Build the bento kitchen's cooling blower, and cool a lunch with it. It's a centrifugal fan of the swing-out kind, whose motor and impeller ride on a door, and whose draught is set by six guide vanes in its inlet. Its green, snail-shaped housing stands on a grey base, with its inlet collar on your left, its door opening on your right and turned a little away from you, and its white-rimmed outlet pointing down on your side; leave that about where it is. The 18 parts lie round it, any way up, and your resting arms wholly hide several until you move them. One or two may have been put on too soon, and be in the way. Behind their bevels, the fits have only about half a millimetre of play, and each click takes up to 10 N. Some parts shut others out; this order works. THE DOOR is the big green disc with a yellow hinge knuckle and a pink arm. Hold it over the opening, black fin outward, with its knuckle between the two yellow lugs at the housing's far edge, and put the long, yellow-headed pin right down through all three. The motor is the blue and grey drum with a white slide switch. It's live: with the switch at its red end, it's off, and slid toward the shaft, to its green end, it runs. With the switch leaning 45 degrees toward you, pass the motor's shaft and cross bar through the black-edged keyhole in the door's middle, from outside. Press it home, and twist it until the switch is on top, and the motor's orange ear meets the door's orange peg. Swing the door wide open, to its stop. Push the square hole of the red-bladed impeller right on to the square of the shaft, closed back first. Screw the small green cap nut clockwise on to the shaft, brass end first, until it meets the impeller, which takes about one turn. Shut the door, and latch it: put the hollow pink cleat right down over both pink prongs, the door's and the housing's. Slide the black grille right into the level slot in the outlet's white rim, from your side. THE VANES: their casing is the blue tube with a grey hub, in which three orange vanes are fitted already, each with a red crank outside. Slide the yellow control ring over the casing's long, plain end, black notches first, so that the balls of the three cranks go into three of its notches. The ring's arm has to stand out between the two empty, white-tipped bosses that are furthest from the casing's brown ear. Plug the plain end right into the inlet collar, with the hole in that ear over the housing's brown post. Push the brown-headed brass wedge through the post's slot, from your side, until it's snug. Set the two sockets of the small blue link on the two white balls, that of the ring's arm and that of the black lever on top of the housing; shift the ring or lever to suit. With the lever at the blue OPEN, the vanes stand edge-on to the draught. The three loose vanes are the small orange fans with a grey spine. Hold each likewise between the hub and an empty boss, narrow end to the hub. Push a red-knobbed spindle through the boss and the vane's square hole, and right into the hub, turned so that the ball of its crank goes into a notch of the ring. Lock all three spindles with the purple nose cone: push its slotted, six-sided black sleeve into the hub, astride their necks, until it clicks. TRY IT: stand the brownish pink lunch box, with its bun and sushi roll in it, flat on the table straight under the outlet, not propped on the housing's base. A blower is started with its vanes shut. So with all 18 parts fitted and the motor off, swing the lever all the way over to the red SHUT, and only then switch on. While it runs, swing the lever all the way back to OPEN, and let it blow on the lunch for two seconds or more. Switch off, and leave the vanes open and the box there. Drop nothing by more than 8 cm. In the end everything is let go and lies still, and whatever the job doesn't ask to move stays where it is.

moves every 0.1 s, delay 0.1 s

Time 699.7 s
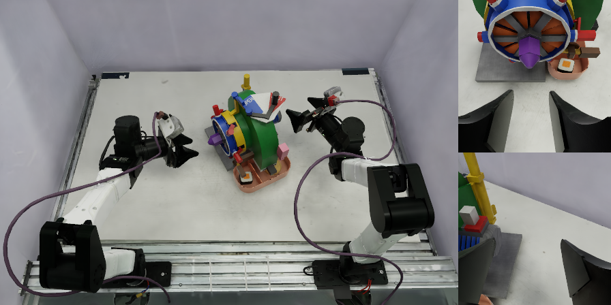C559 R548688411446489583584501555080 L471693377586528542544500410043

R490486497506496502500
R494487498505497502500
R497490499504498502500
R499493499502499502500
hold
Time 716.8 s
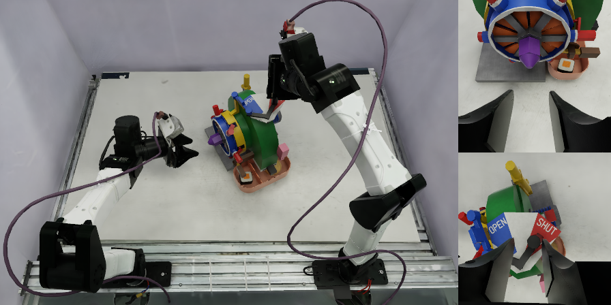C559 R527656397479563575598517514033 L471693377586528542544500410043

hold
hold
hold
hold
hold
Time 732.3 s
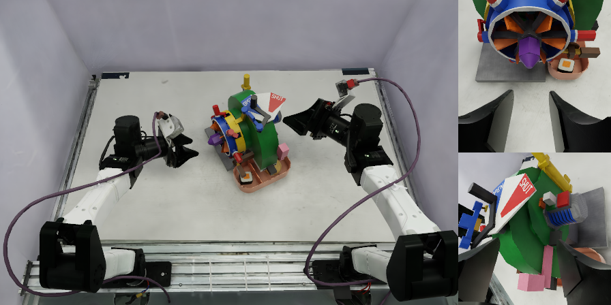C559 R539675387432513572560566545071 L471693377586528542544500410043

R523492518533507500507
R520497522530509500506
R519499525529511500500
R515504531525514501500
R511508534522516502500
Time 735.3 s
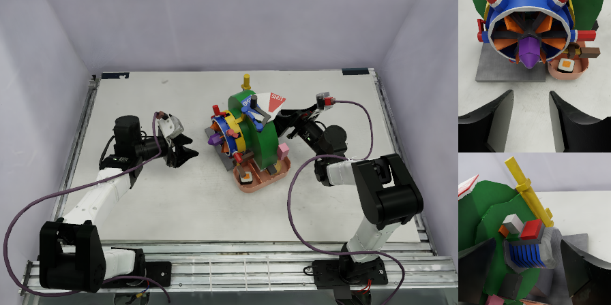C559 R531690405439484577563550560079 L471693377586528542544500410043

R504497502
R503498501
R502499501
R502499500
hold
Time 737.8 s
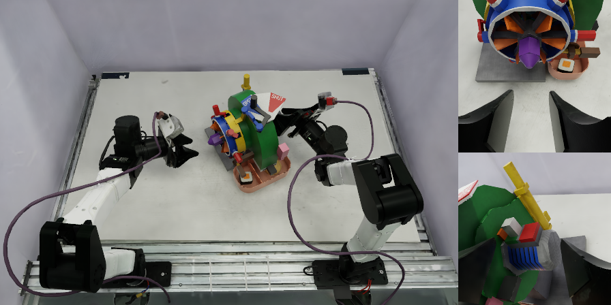C559 R532689405440483578563550559079 L471693377586528542544500410043

hold
hold
hold
hold
hold
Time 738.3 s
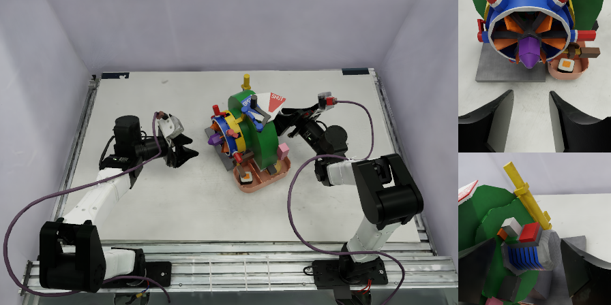C559 R532689405440483578563550559079 L471693377586528542544500410043

hold
hold
hold
hold
hold
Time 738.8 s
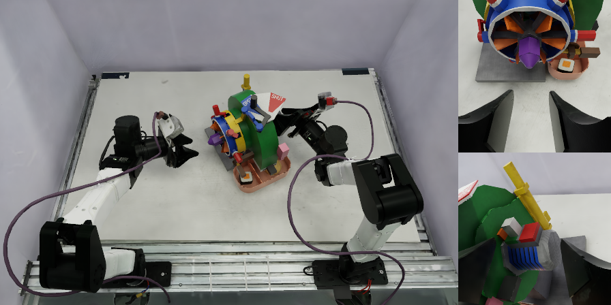C559 R532689405440483578563550559079 L471693377586528542544500410043

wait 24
R498500505
R497500510500501500500
R495499514
R494498518500502500500
R495498521
R497502520
R502505518498503500500
R505506516498503500500
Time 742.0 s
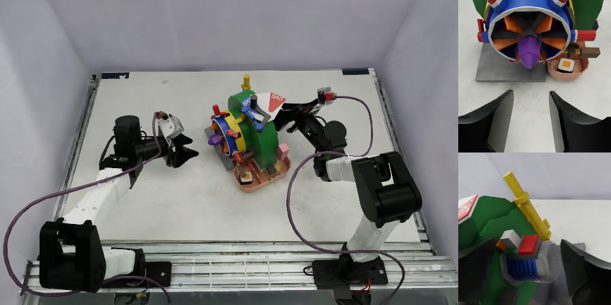C559 R531687408440481578563549560079 L471693377586528542544500410043

R508506515498503500500
R509505516498503500500
R509504515499503500500
R510504516499503500500
R512504517499504500500
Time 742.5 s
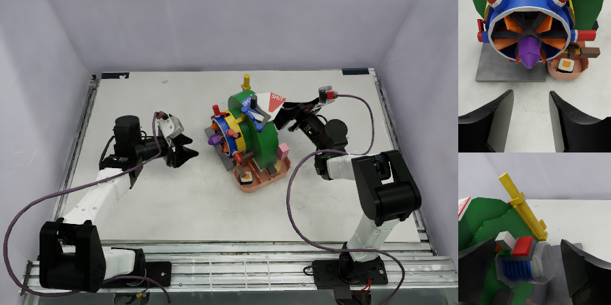C559 R532687410441482578564549560080 L471693377586528542544500410043

R510504516499504500500
R508504515498504500500
R506504514498504500500
R506504513498504500500
R506504513498504500500
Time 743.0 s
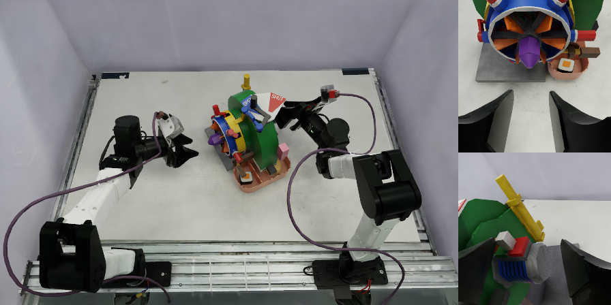C559 R534687410441482579564549560080 L471693377586528542544500410043

R506504513498504500500
R506505512498504500500
R505506509498504500500
R505507506498503500500
R504507504498503500500
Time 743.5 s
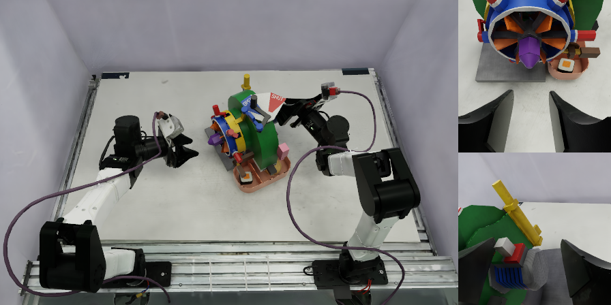C559 R534686413442481579564549559080 L471693377586528542544500410043

R503507503
R503507503
R503506503
R503506502
R503506502
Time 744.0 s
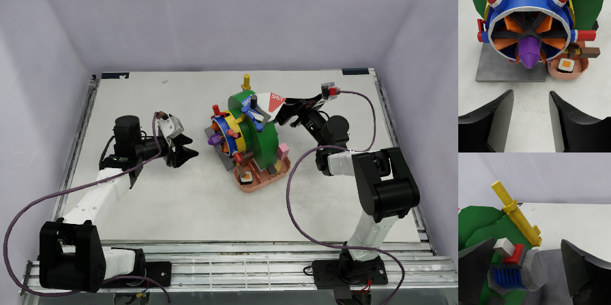C559 R534686413442481579564549559080 L471693377586528542544500410043

R503508494498500499500
R503509485498498500500
R511510479498497499500
R518512474498497499500
R529512472498496499500
R537513474498497498500
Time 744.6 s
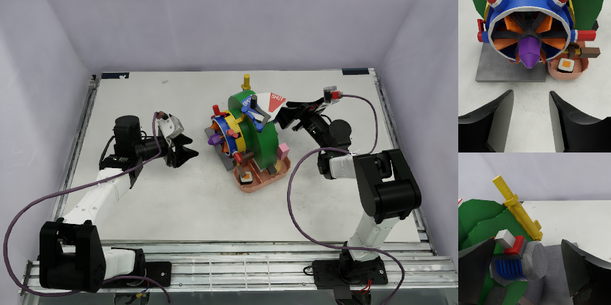C559 R538689411443482580565551557081 L471693377586528542544500410043

R529499481501493499500
R512485485505488499500
R502478489506486500500
R494478489506486500500
R492478491506487500500
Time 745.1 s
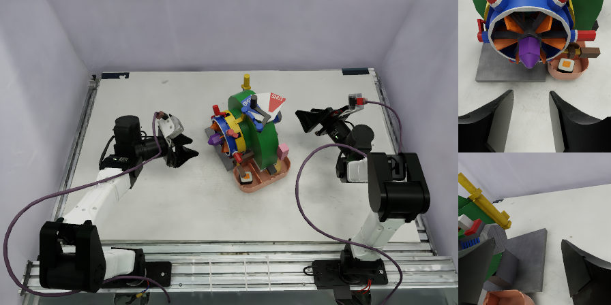C559 R556695411450488586570553548081 L471693377586528542544500410043

R491482491506488500500
R492483493505489500500
R492484493505489499500
R491483493506489499500
R490483492506489499500
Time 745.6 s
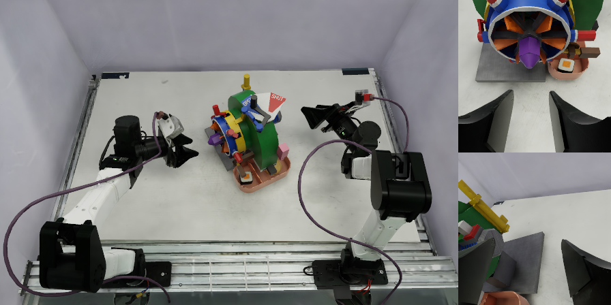C559 R560693413449487585569553550081 L471693377586528542544500410043

R490484492505490499500
R490484492505490499500
R488484491505490500500
R486484490505489500500
R484486489505489500500
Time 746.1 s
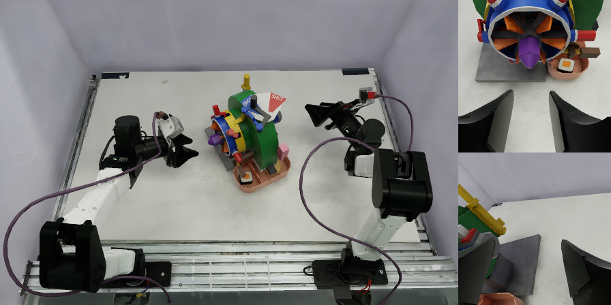C559 R563692414450486585569552549081 L471693377586528542544500410043

R483486489505489499500
R483485489506489499500
R483484489506490499500
R484485490506491499500
R486486491505492499500
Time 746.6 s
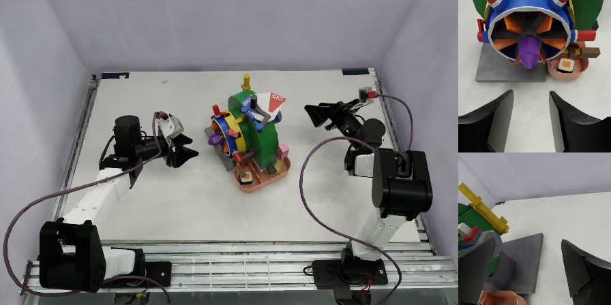C559 R562692413447486584567553552081 L471693377586528542544500410043

R489488493505494499500
R493490495503496499500
R496493497502498499500
R497495498
R499497500
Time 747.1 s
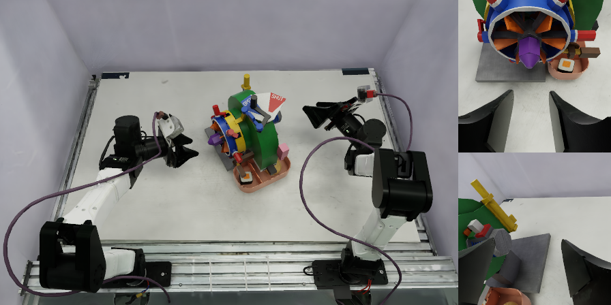C559 R559689411442483580564550558081 L471693377586528542544500410043

hold
R502502501
R502503501
R502503501
R501503501
R501503501
R501502501
R501502501
